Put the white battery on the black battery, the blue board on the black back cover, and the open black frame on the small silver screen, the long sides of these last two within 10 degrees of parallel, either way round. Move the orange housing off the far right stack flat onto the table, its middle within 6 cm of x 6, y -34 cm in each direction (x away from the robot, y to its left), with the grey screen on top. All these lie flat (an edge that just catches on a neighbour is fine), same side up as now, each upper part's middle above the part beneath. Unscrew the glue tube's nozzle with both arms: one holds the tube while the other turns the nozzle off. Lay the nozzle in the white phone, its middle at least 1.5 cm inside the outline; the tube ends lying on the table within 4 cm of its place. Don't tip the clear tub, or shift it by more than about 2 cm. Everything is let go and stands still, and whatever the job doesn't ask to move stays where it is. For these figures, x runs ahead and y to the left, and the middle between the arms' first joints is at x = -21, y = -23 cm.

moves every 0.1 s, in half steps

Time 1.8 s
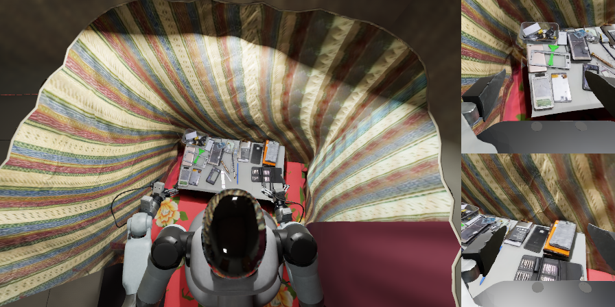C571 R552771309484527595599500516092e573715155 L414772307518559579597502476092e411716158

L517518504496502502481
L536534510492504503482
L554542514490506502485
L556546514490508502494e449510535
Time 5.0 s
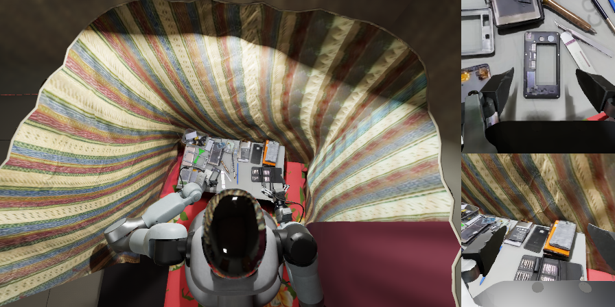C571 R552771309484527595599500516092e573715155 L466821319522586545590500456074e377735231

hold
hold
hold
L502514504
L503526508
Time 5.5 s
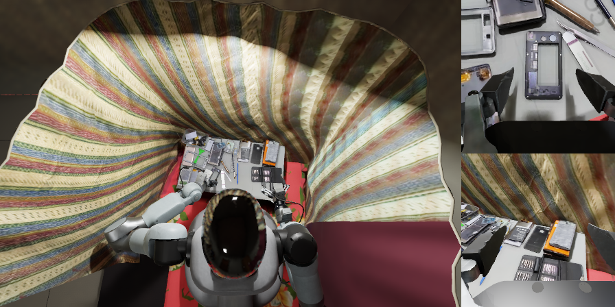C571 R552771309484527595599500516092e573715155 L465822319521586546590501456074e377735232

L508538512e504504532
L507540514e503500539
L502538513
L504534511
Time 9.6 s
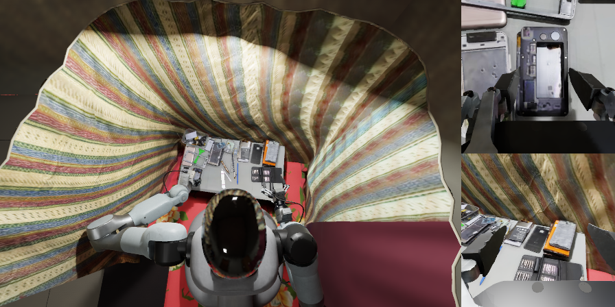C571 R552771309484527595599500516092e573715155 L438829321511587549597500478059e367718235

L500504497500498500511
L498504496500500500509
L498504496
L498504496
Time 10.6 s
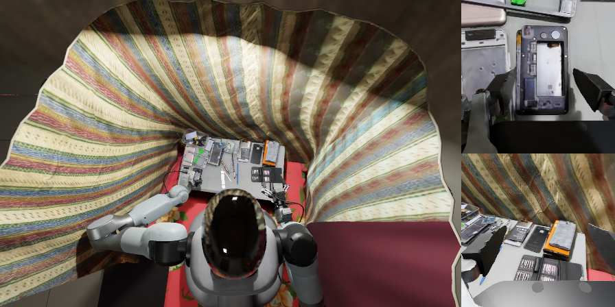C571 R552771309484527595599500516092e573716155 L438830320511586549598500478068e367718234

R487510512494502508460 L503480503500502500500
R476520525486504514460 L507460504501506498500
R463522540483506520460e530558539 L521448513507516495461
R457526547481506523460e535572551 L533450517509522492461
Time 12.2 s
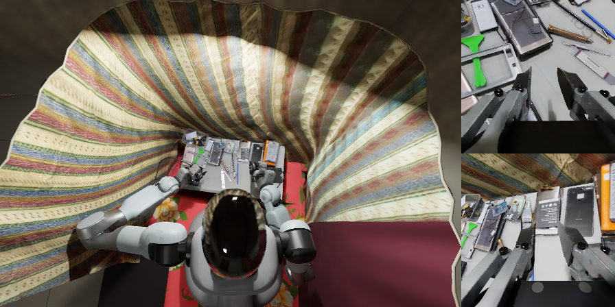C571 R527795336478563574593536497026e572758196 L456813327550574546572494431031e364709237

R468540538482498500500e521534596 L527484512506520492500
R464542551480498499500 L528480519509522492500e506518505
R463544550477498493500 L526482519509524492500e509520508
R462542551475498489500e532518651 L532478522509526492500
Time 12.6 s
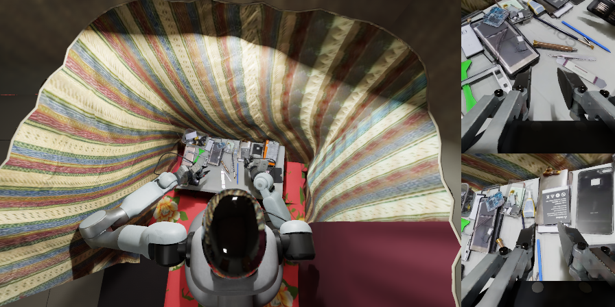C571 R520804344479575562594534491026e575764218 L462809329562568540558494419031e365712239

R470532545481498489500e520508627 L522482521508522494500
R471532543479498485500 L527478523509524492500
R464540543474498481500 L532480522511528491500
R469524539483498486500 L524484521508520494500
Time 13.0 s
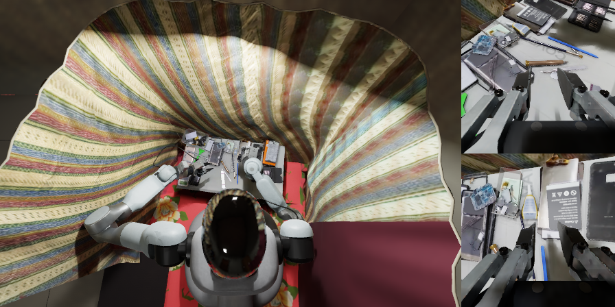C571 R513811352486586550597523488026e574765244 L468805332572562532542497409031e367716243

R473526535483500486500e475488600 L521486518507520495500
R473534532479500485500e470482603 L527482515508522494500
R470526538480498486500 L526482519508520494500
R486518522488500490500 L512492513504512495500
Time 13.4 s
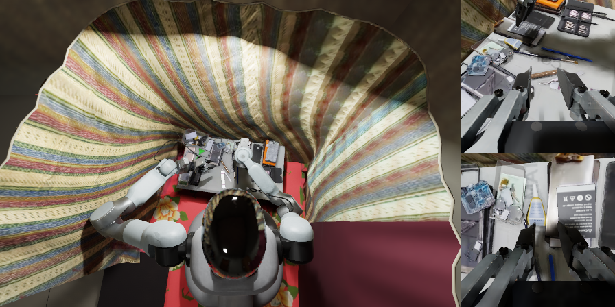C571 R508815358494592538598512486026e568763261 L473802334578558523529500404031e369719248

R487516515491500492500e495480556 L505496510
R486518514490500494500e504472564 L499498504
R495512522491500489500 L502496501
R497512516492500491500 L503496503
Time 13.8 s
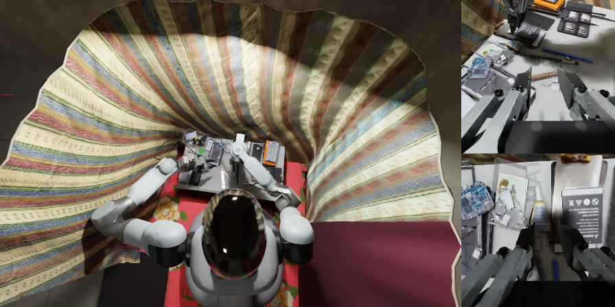C571 R506818361499595532599506485026e566759271 L473802334579557523528500404031e370720248

R489510509493500496500e501476545
R492510509493500496500e514470549
R501506514495500493500
R497508510497500495500
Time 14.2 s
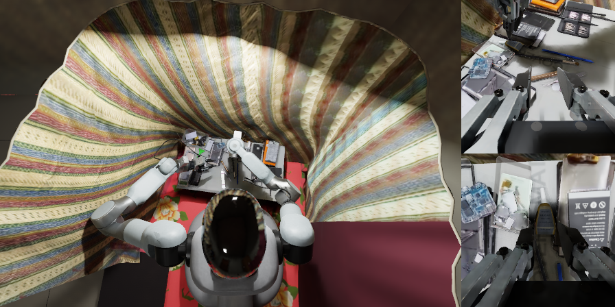C571 R504820363501596528599503485026e566755278 L473802335579557523528500404031e370720249

R492510506495500496500e504474538
R496506505e516468540
R508500509
R506502502
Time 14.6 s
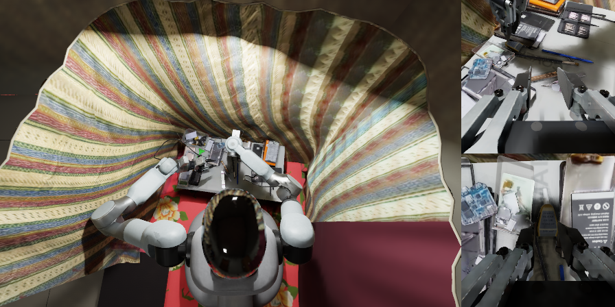C571 R503821364503596526599501485026e567751283 L473802335579557523528500404031e370720249

hold
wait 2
R502512507 L500500500535526511500
R504524514500502500500 L500500500571550521500
R505532515e506478526 L500500500583560523500
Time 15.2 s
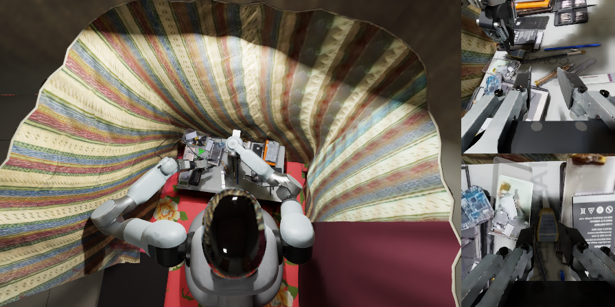C571 R503824365502597526599502484026e567750284 L474802334579557523503534406031e370719249

R501534514498502499500e510474532 L497502497581560525500
R510532513 L496500502581560525500
R509532508 L497500500583560523500e503512490
R503520503e510480519 L497498500583560523500e503514487
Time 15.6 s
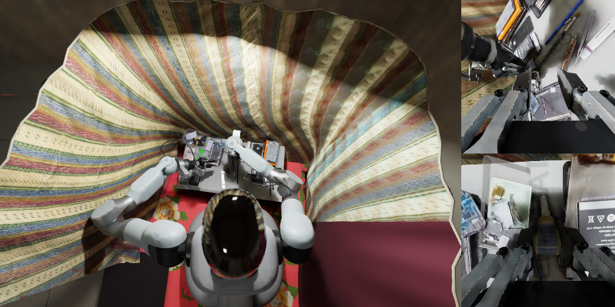C571 R504830367503597525599502483026e568747288 L473802335579557523458577451031e370719249

R500508500e516472527 L500500497583560523500
R506498505501500498481 L501498498583560523500
R503498503501500498481 L503500497584564524500
R500488497500500500486e514478517 L502500494586566526500
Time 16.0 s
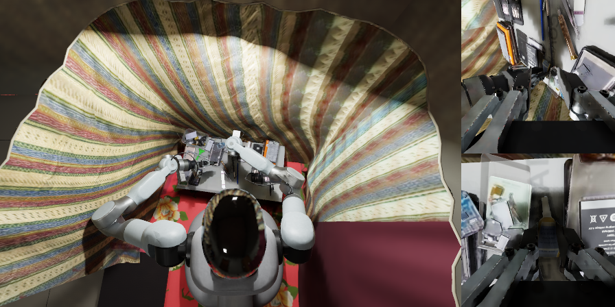C571 R504830367503597526599501483020e569744291 L473803335579557523439579511031e370720248

R500478497500500500488e519470524 L501498496583562523500
R503476505503498497488 L500498494555544515500
R500482500501498498488 L498500496533526510500
R498484496 L496502502529520509500
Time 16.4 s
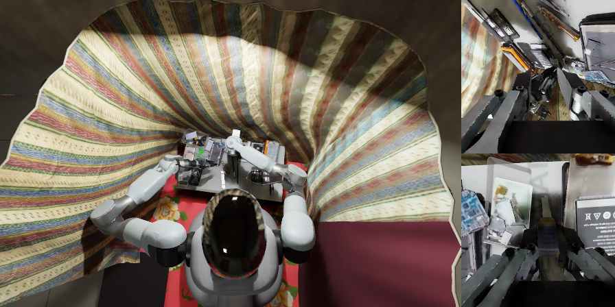C571 R504827367503597526599501483020e572740294 L473802335579557522443555561031e369719250

R498484499e514474520 L496502499526520509500
R500484500e516468524 L497500500525518508500
R503482503 L497500500526518506500
R501486498 L497502497525518508500
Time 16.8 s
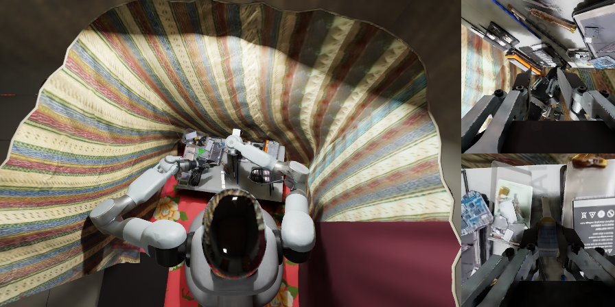C571 R504824366503597526599501483020e574736297 L473802335579557522450539577031e369718250

R498490499 L496502499516512506500
R500494500e508478515 L497498500542532512500
Re509474518 L497500500574554521500
R503496503 L496502499548534515500
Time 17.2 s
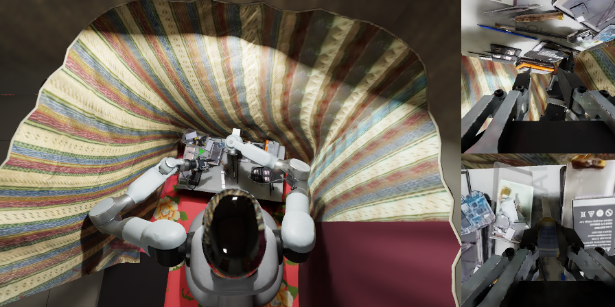C571 R504823366503597526599501483020e575733299 L473802335579557522471503596031e369716251

L497502497510508503500
hold
hold
hold
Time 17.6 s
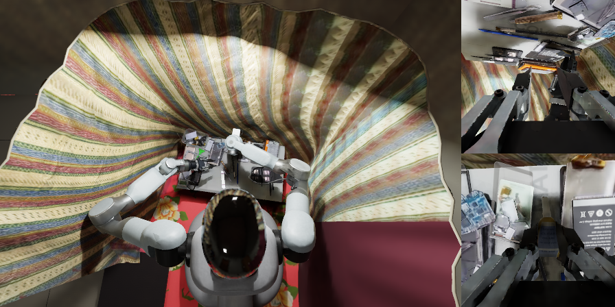C571 R504823366503597526599501484020e575733299 L473802335579557522473500596031e369716251

hold
hold
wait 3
R495496496503492503490
R491492492505482507490
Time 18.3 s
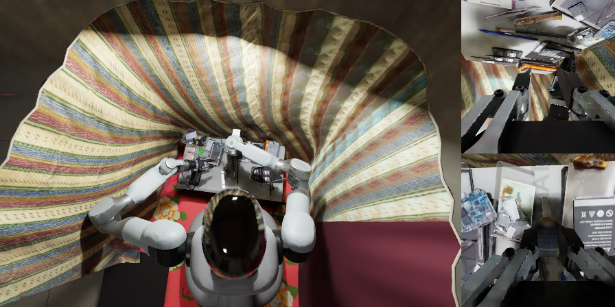C571 R503822366501596527599503487020e577732299 L473803335579557522473500596031e369716251

R489490485508472509490
R487488481509468511490
R485488474508464512490
R482486474510462513490e557470491
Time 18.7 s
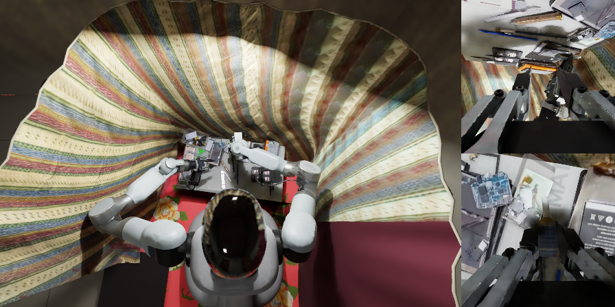C571 R500820363486594532599512511020e587730296 L473803335579557522473500596031e369716251

R485486477510464513490e555464494
R487484478511464512490
R487484478509462511490
R485488474508462512490
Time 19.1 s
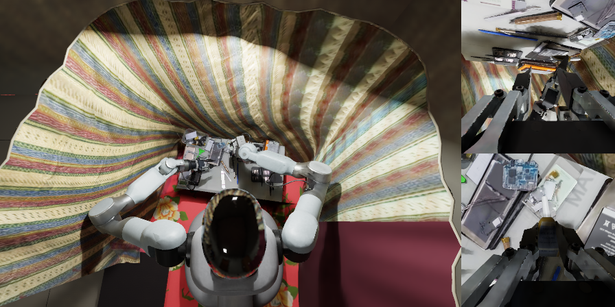C571 R496817359468589532591519538020e597724294 L473803335579557522473500596031e369716251

R485488477510464513490e536458501
R487494476509464511490e530454505
R490494478511464509490
R488494477511464512490
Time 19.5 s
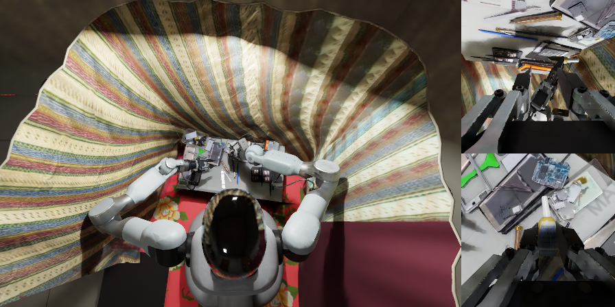C571 R493815355454584529578523559020e602717294 L473803335579557522473500596031e369716251

R488496477510464513490
R487496478508466512490e509468508
R489498482509466511490e504470511
R491498482512464510490
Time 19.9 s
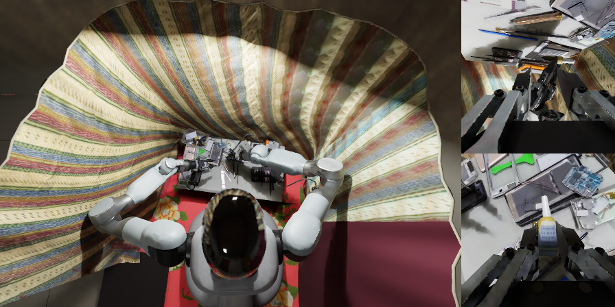C571 R489813350439577520557525578020e604712295 L473803335579557522473500596031e369716251

R493500481509466511490
R491498482509466511490
R489496485511466512490
R486498483511466512490
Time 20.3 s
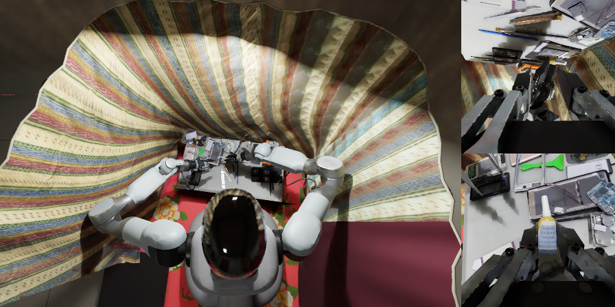C571 R485811344427568507529522593020e604710297 L473803335579557522473500596031e369716251

R487500481509466511490
R486498483509464511490
R488498487509468511490
R489500491509474508490e482514506
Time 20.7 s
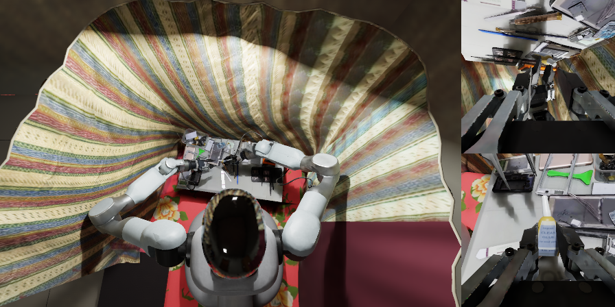C571 R482810340422562494506518598020e600710299 L473803335579557522473500596031e369716251

R492500491508478506490e486516504
R493500496503488505490
R495502496502490504490
R494500492505484504490
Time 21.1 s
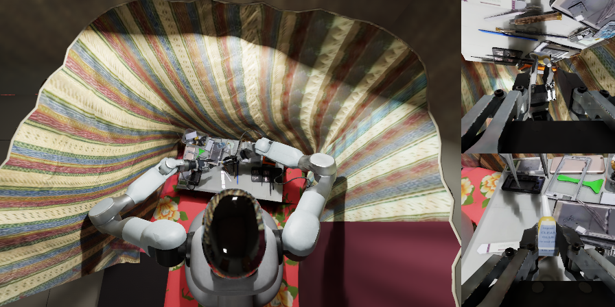C571 R481810338421559485492514599020e598713300 L473803335579557522473500596031e369716251

R491500489506482505490
R491500492505484507490
R497502497503490503490
R500506500
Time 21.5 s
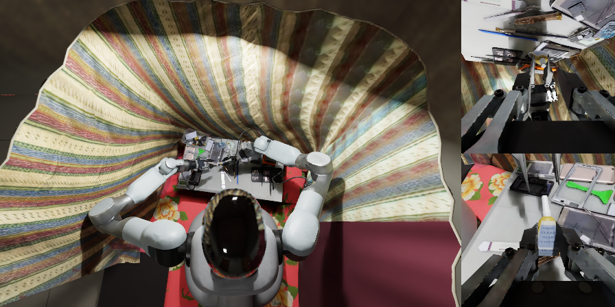C571 R480809337420557480483511598020e595713302 L473803335579557522473500596031e369716251

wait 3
L507506501
L513512503
L519516503
L516518500
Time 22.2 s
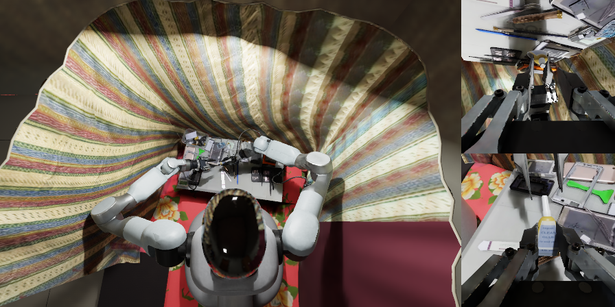C571 R480809337421557480483511598020e595713302 L475804336579557523473500596031e370718252

L511516499500502500500
L508514499
L508512499
L511510499
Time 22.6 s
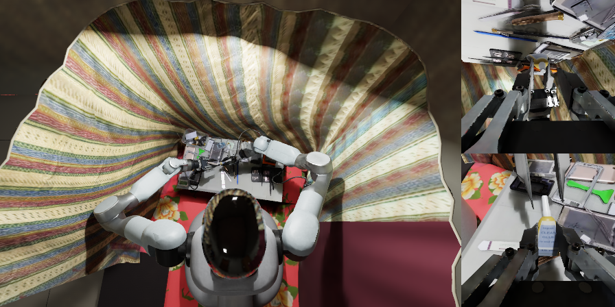C571 R480809337421557480483511598020e595713302 L477806337579557522473500596030e371720253

L513510500
L511510499
L506508500500500500470
L501506498500500500470
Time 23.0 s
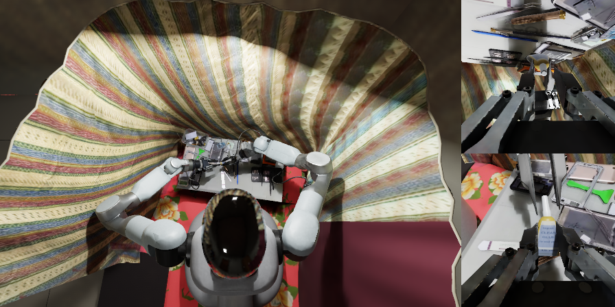C571 R480809337421557480483511598020e595713302 L478807337580556522473500596016e372721254

L501504498500500500478
L501504498500500500492
L501504498500500500492
L501504498500500500492
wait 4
L498502499464474490492
L498502499427448480492
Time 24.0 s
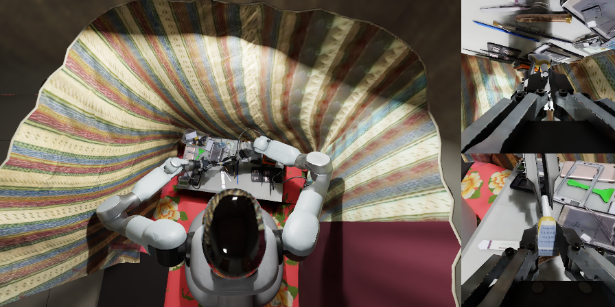C571 R480810336421558480483511598020e595713302 L478807336580556522462519590009e372722254

L498500499414440477492
L497500500417442477492
L497500500417442477492
L500500500416440476492
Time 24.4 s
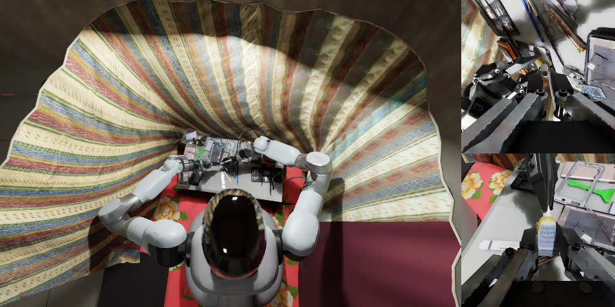C571 R480810336421557479482511598020e595713302 L478807336580556522441566547009e373724252

L500500500416440476492
L498500499417442477492
L500498497417442477492
L501498498416440476492
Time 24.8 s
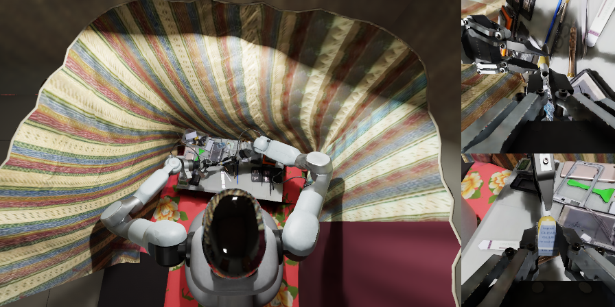C571 R480810336421558480483511598020e595713302 L478807336579556523452581466009e374728249

L501498498411438474492
L501498498410438473492e499498502
L501498498410438473492
L501498498413440476492
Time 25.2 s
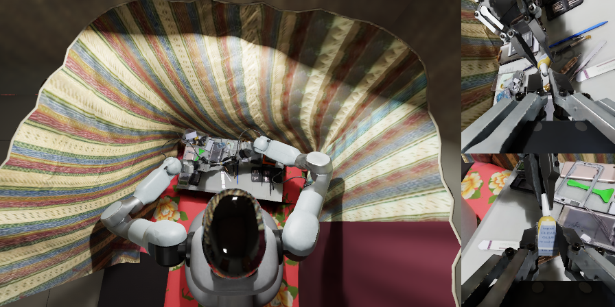C571 R480810337421557480483511598020e595713302 L478807336579556523495543410009e375728248

L501498498417442477492
L503498500417440477492
L498494499454466487492e506516481
L494490498490492497492e500508484
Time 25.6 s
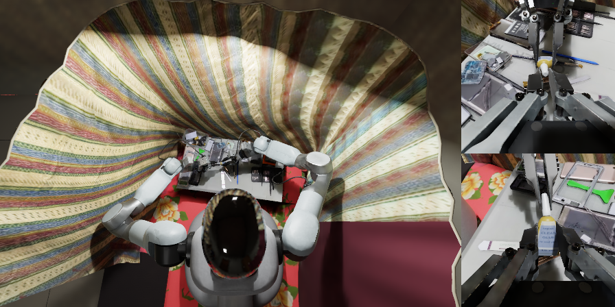C571 R480810336421557480483511598020e595713302 L478807336579557523527500404009e375730247

L488488498
L487486497
L491490498
L498492499
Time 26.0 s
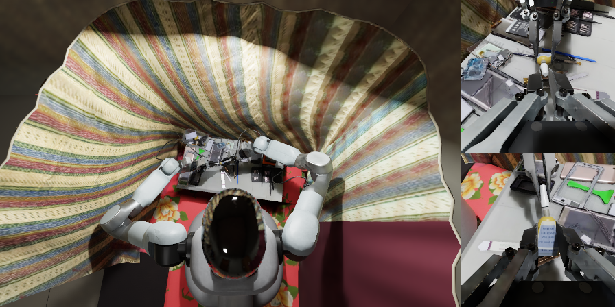C571 R479809336421557480483511598020e595713302 L476805335579557523527500404009e374729245

L502492501
L500494503
L502494504
L502494504
L500496503
L502496501
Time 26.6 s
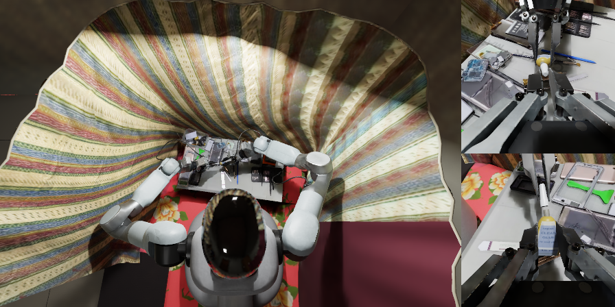C571 R479809336421557480483511598020e595713302 L476805335579557523527500404009e374729245

hold
hold
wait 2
R505500507497508497490 L490494499500494500492
R508502512495518493490 L480490496500488500492
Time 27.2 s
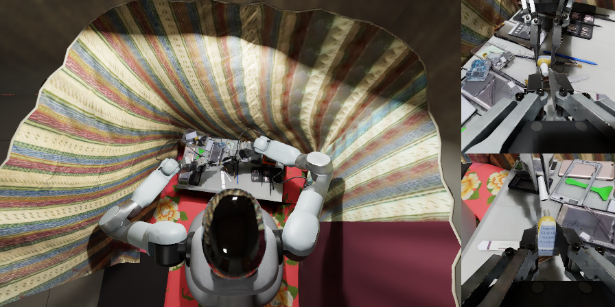C571 R480810338421559482487512598020e596713301 L475804335579556526530501405009e373728243

R511502518494526492490 L469492490500482500492
R511500518492530491490 L465496486500480497492
R513500519491532489490 L462504483500480497492
R513500516489532488490 L458510485501478498492
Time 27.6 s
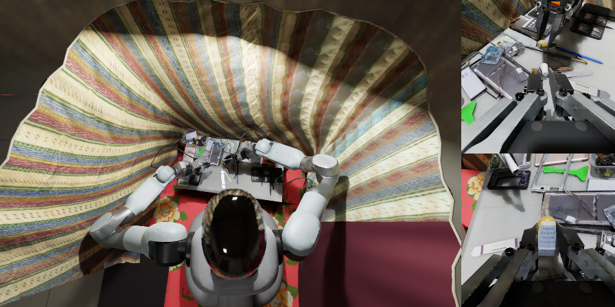C571 R484812343424565496511518598020e601712298 L467803334574555538545501411009e369722236

R513500516491532489490 L458514485501476498492
R513500516491532489490e521510478 L456518484500478500492
R513502516489532488490e518516479 L458518485500478500492
R511500518491534489490 L456516486501476498492
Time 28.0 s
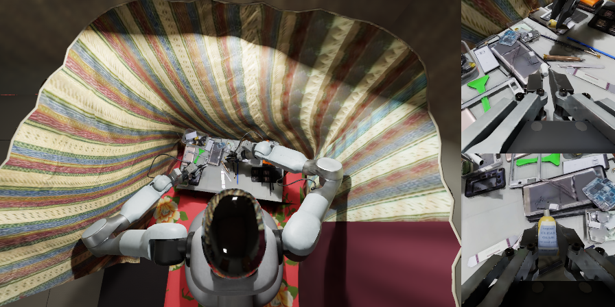C571 R488813348431572509536522591020e604713295 L457806332567554551560502420009e366717229

R510500519491534489490 L458516485500478497492e494484466
R513502516489532488490 L456518484500478497492e496488468
R513502519492532488490 L455516488501476498492
R512502520492532488490 L456518484500476500492
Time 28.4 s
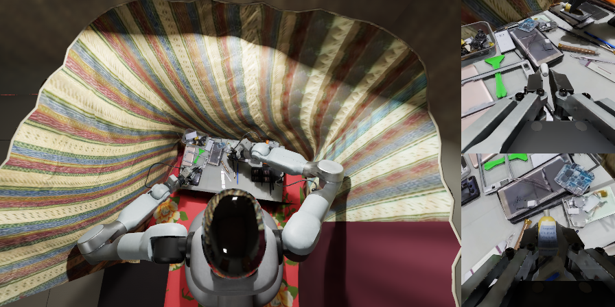C571 R492814352442579520559523577020e604716293 L448809331558553562573501431009e365713224

R510502516491532489490e488500511 L458516485501478498492
R507500519491534489490e483494517 L456516486501478498492
R510500522492532488490 L454520487498476499492
R510502519490532487490 L454518487498476499492
